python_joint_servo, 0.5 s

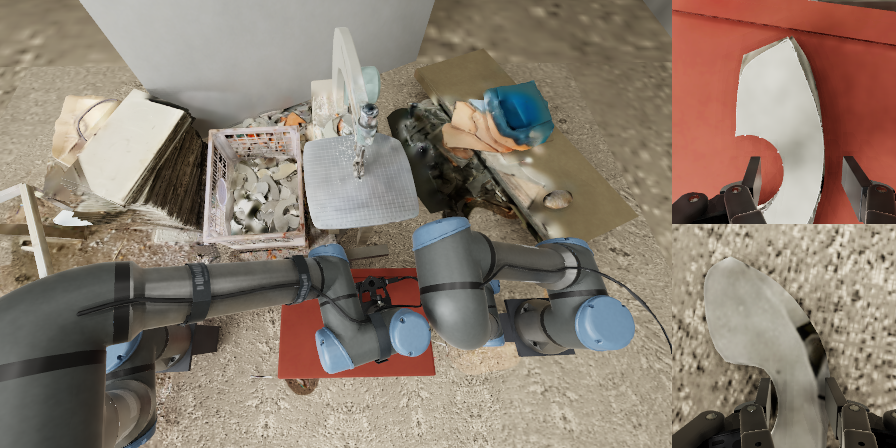R joints 0 -157 -148 20 86 169, 149 -363 15, 6 -28 -96, -98 -18 -1, 39. L joints -167 -114 -101 -65 104 -90, 56 2 345, 20 22 -96, 20 -96 -18, 57. Camera -2 76 1144, 38 -3 -93, -4 -100 2
right.servo_j([-0.005, -2.743, -2.589, 0.341, 1.508, 2.945])
right.gripper.move(0.039)
left.servo_j([-2.914, -1.983, -1.768, -1.137, 1.818, -1.565])
left.gripper.move(0.057)

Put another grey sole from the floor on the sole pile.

right.servo_j([-0.006, -2.663, -2.622, 0.293, 1.509, 2.944])
right.gripper.move(0.000)
left.servo_j([-2.924, -1.917, -1.697, -1.277, 1.817, -1.575])
left.gripper.move(0.058)
